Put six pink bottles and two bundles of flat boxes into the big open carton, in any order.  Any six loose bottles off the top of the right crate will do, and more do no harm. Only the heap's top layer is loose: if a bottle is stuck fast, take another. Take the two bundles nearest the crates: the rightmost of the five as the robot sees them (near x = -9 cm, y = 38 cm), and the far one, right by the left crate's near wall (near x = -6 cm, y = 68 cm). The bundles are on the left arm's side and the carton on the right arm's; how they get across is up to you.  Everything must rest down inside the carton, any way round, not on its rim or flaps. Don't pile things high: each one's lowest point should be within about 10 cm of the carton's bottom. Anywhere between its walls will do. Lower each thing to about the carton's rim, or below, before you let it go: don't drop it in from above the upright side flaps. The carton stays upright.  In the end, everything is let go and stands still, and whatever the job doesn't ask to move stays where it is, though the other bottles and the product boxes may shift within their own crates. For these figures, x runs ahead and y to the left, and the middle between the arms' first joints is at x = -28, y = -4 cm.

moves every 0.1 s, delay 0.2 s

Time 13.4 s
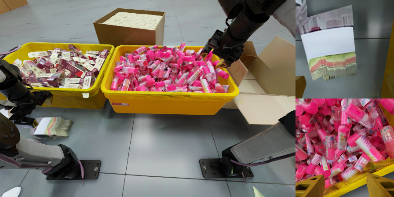C550 R559566353502590544582524447050 L383613321488599504504496600094

R498497500500506500500 L493510491495491500500
R500497499501505499500 L496507491496493500500
R502498498500503499500 L497505492496495501500
R502497498 L498504491496496500500
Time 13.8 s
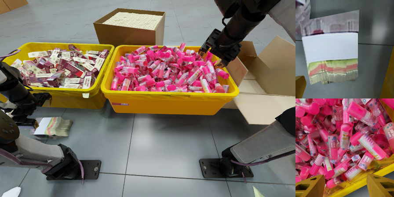C550 R558566354502590543579525444050 L381616321489599502496497600094

R503497498 L499503491496497500500
R503497499 L499503491496498500500
R502498499 L499503492496498500500
L499503492496498500500
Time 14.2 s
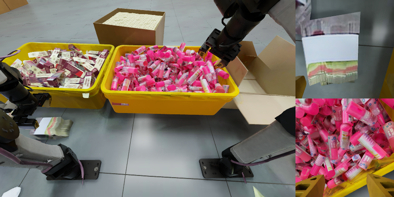C550 R558566353503590543578525443050 L381616321488599502495497600094

L500502494497499500500
L500502496
L501501497
L501500498
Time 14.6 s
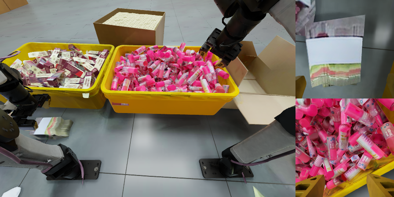C550 R558565353504590543578524442050 L380617320487599500493499600094

hold
hold
hold
hold
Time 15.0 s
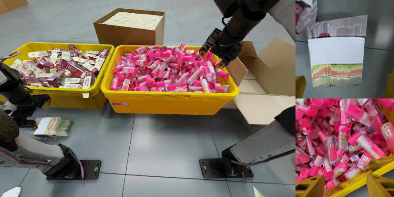C550 R558565353504590543578524442050 L380617319487599499493500600094

hold
R502510511497504501500 L498509498
R504521521493508503500 L497517495500502500500
R505528527490511504500 L495522494
R505533530489512505500 L494519499502503501500
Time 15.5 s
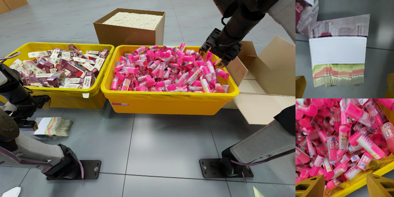C550 R558566354505591542577523441050 L381618318488599498492501600094

R503532529490512506500 L492515505504504502500
R502529527491511507500 L492513508504503503500
R502531524492510507500 L493519508504503502500
R502532520492508506500 L494522507503503502500
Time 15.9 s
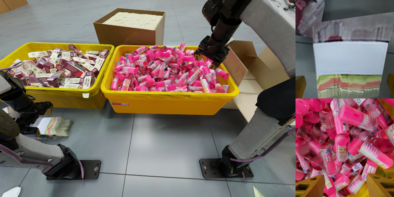C550 R560577364508595530569516430050 L380625315490599496492503600094

R502530515493507505500 L494523506503503502500
R501527512494506505500 L493519507504502502500
R500520507496504504500 L492510508504502502500
R501519504497502503500 L493509508504502502500
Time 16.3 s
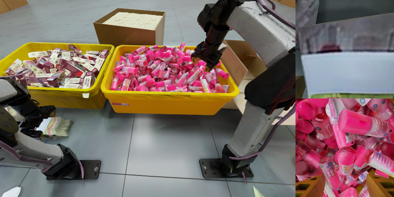C550 R561586370507597522563513423050 L380632315490599496493503600094

R501519501498501502500 L495509507503502502500
R501519501498501502500 L497510505503502501500
R502515501 L497509505503502501500
R502510501500501503500 L496508505503502501500
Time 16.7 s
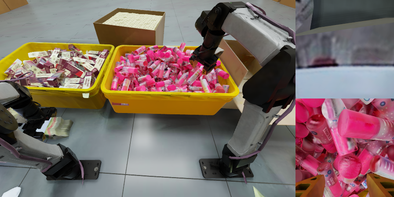C550 R561593372507598518561510422050 L379636315489599497493503600094

R502509500 L497508505503502501500
R502509499 L497508505503502501500
R502507499 L498507505502502501500
R501504498 L498505505502502501500
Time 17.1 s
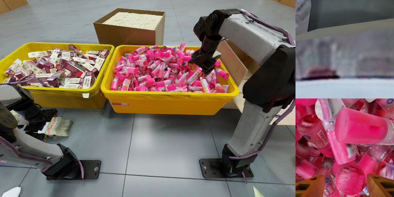C550 R561596373507598518561510421050 L379638314489599497493502600094

R502500498 L498503505502502501500
R502498497 L498501505502502501500
R502498496 L498501505502502501500
R502498495 L498501504502502501500
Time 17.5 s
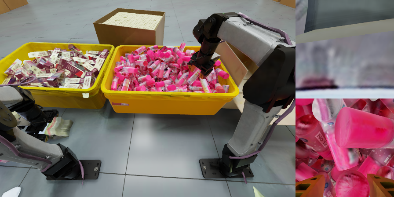C550 R561598373507598518561510421050 L379639314488599497493502600094

R502498495 L498501504502502501500
R501497495 L499500504
R500495497 L499500503
R500496498 L500500503
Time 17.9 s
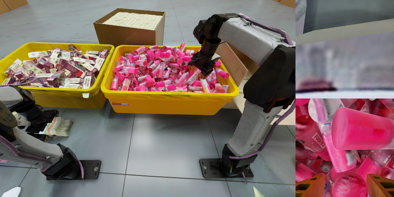C550 R562599373506598518560511421050 L378640315488599498493501600094

hold
hold
hold
hold
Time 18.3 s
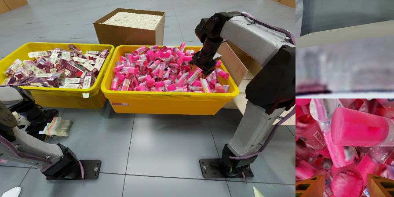C550 R562597372504598519560512421050 L378640315488599499494500600094

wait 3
R500501500500500499494 L500500499500500499494
R500501500500500499494 L500500499500500499494
R500501500500500499489 L500500500500500500489
R500501500500500499489 L500500500500500500489
R501501500500500499489 L500499500500500500489
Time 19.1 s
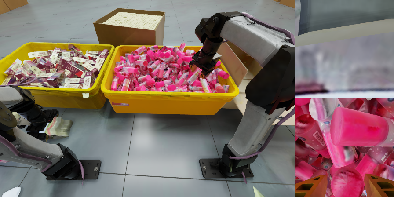C550 R562597372504598519560512421042 L378640316488599499494500600087

R501501500500500500489 L500499499500500500489
R501500500500500500489 L500499500500500500489
R500500501501500500489 L499499500500500500489
R500500501501500500494 L499499500500500500489
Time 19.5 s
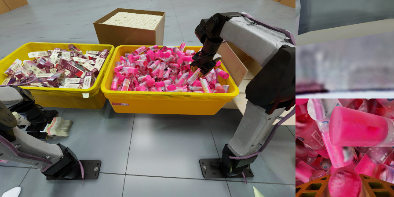C550 R562598372505598518560512421029 L378640316488599499494500600080

R500500501500500500494 L499500500500500500494
R500500501500500500494 L499499500500500500494
R500494500500500500504 L499490503500500500494
R500487499 L498481506500500500504
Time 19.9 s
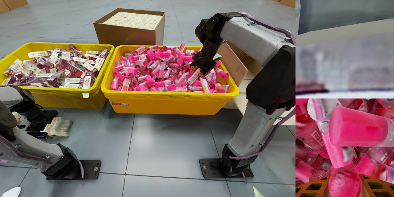C550 R562598372505598518560512421029 L378640316488599499494500600079

R501469497502500500500 L498468510
R502454496503500500500 L496459515
R509448493508498500500 L497454516
R517451489510497499500 L500454513
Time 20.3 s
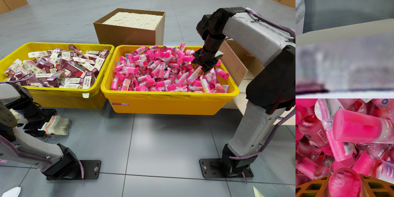C550 R562589372504597523560516422029 L377634317489599499495501600079

R524456486511497498500 L509452509500496500500
R527447487515497498500 L516451506499494500500
R526447491516498498500 L528456500499493500500
R525454494514498498500 L536460494500491501500
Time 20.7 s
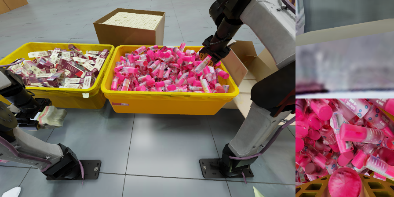C550 R567577370504595531561523424029 L377623322488599500496500600079

R524465496511499497500 L541464488500490501500
R518478498507499497500 L531472488499491501500
R521481500507500497500 L531478489500495502500
R526478500507501497500 L533484489500500503500
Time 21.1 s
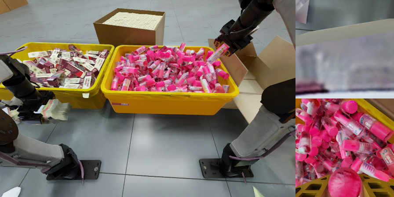C550 R575564368505590544562532428029 L388613323490599499493500600079

R532474501509502496500 L540486489501504503500
R534475501509503496500 L544490485500507502500
R533482502507502495500 L543494483499507502500
R532485504506502495500 L541496484499508502500
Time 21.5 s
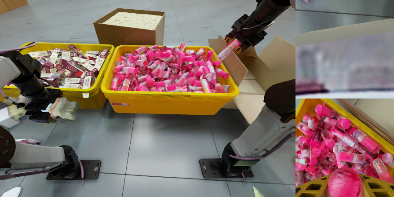C550 R586559368511587549560533427029 L402609321489599501500499600079

R532485506506502495500 L540497484499510502500
R533485508506502495500 L539498485500511502500
R533491510504503495500 L539499485500513502500
R534498513501503496500 L538499485500515502500
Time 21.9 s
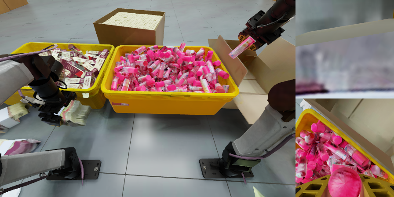C550 R596556367516585550558533426029 L415609319490599502515500599079

R533506515499502496500 L538500485500516502500
R534510515498502496500 L537500486500517502500
R532514513498501497500 L537501486501517502500
R531516514498501496500 L536501487501516502500
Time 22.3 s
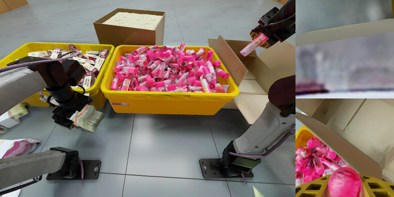C550 R607555368522584550556531423029 L430610315491599504537500593079

R529521516498500497500 L536502488501515502500
R528524518499499497500 L537502490501515502500
R527527519499498496500 L539503493502513501500
R525527519499497496500 L541502495503512500500
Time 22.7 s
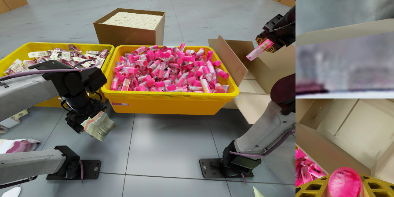C550 R617562368526586544554524420029 L445611310491599504561502579079

R522522518501496495500 L542500497504510499500
R521520517502495495500 L544498498505508498500
R520522516501495495500 L546497499505506498500
R519520515501494494500 L545497498505505498500
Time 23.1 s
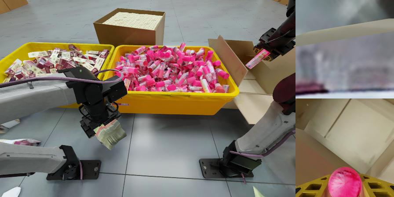C550 R623572370527588539556518419029 L456614307489599504573505568079

R517520516502494494500 L545498498505503498500
R516523515501493495500 L545499497505501498500
R516523514501494495500 L545499497504500498500
R516523515502494495500 L546500496504500497500
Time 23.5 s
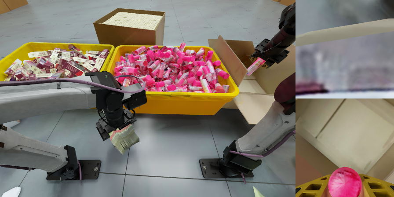C550 R627583372527590535561513421029 L470616304490599506580505560079

R515525515502494495500 L546501496504501497500
R514527515501494496500 L545502495504502497500
R513527515501494496500 L544504494503502498500
R513529516501494496500 L544506494503502498500
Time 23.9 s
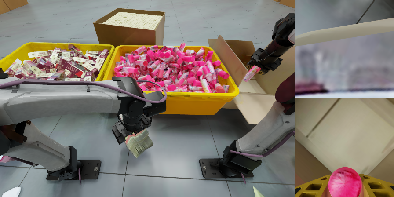C550 R631594373527590533566508425029 L486619301490599507583504555079

R513533516500494496500 L543507493503503498500
R513536516500494497500 L541512493503502498500
R513537516499494497500 L538517492503501497500
R512535515500495497500 L534518493503500497500
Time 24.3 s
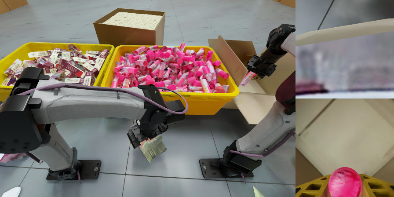C550 R633601374528590533569505428029 L498623299491599508586504551079

R510526514501496498500 L525512496503499497500
R509522513501496498500 L518511499503498497500
R509518513501497498500 L512510501503498497500
R508519512501497499500 L509512501503498498500
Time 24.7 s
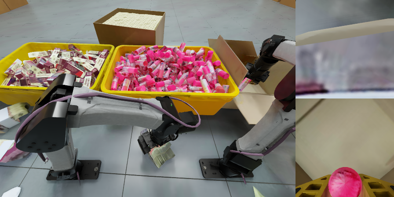C550 R635611375528591531573501431029 L506630296491599508587504549079

R507520510 L506514500502498499500
R506519508500498500500 L502514499
R505516508 L501512499
R504515508 L501509499
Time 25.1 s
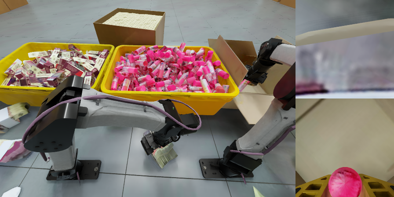C550 R636615376528590532575500433029 L509635297493599509587502549079

R504515508500498500500 L502509499
R504516507 L501509499
R504516507 L500509498
R504513506 L499506498
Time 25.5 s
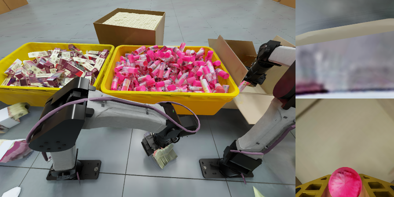C550 R637617377529590532575499434029 L509637297493599509587501549079

R504511506 L499503498
R503509506
R503509506
R502509506 L498501499
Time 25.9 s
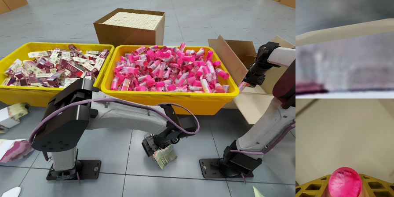C550 R637618377529590532576499435029 L510639297494599509587501550079

R502509506 L498501500
R502508505 L498500501
R501504504
R500500503
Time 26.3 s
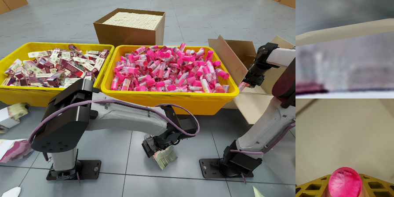C550 R637620378528591531576499435029 L510639296493599510586501550079

R500498502
R499498501
hold
hold
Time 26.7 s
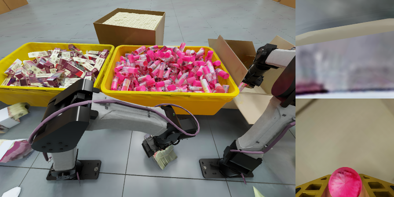C550 R638621378528591532576499435029 L509639297493599510586501551079

hold
R496479495500501500540 L500476498500500500516
R493459490500501500540 L501451497500500500516
R490440484500503501540 L500429499500501499511
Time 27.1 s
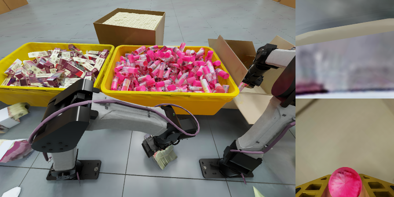C550 R637621378528591532576500435036 L509639297493599510586501551081

R488425480501505500528 L497416501500501497500
R485421475501507501520 L484414505500501497500
R483426469499508502507 L474417508
R480435465496508502500 L461434511499499500500
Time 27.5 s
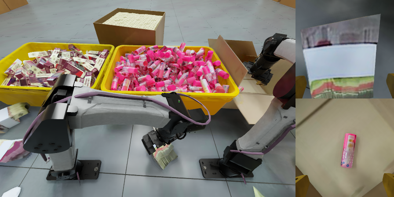C550 R637606377528590532575501434091 L512621296495599511586499550093

R478440463494508503500 L451449513499497501500
R473450462494507503500 L446467512499496501500
R471458462495505503500 L447477510499496500500
R469469461494505503500 L450484510499496500500
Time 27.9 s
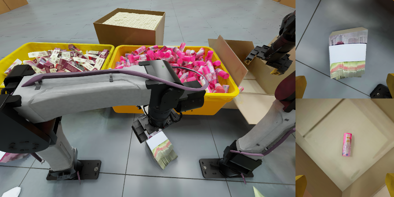C550 R634585371529590533571503429094 L503601300498599512585496553093

R467473462494503502500 L453489511499496498500
R465474463496503501500 L455492511500496497500
R464476463 L456493509500496496500
R464481464498501500500 L458494509500494495500
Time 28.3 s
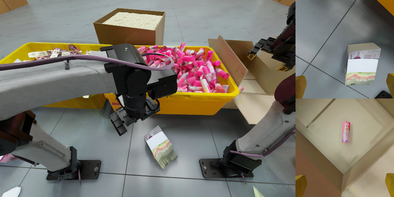C550 R626576364527592528569502428094 L487596304496599511581497559093

R464489464498500500500 L458496509500493495500
R465496466 L459498509500492495500
R466501469497499500500 L460500508501491495500
R467502471498498499500 L461500508501489495500
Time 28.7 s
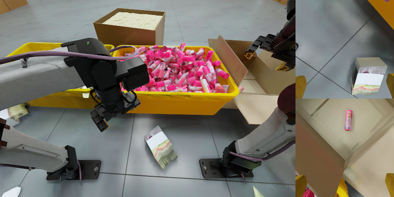C550 R614571356526592529571502429094 L472595307497599512574494567093

R468504472498497499500 L462501508501488495500
R469504473499496498500 L463501509501486495500
R471505475500496498500 L463503508501485496500
R471507476500495498500 L462503508501483496500
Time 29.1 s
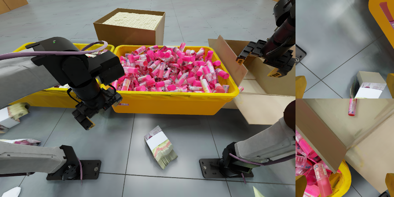C550 R601573348523593528575501434094 L455595311497599513560491579093

R472508478501494498500 L462504508502482496500
R472508479501493498500 L462503508502481496500
R473508479502492498500 L463503508503480496500
R473508479502492498500 L464503509504480496500
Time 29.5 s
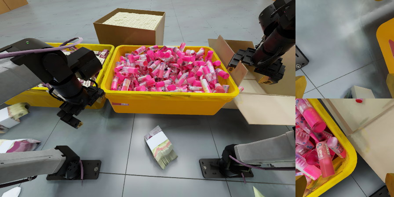C550 R590577341520594529582501442094 L441596314495599513539490592093

R473509479501491498500 L464504510504479496500
R473510480501490498500 L464504512505479496500
R474511480501490498500 L464504514506479497500
R474511480501489498500 L464504514506481497500
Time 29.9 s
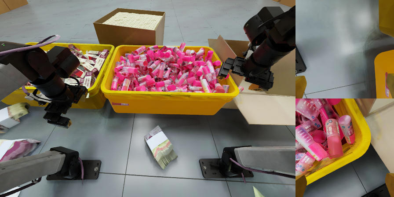C550 R581580335516594531588501453094 L428597315492599512515489598093

R475510480502488499500 L463504515507481498500
R475511481502488499500 L462504516507482498500
R475512481502487498500 L461506517506483499500
R476512482502487498500 L460506517506485499500
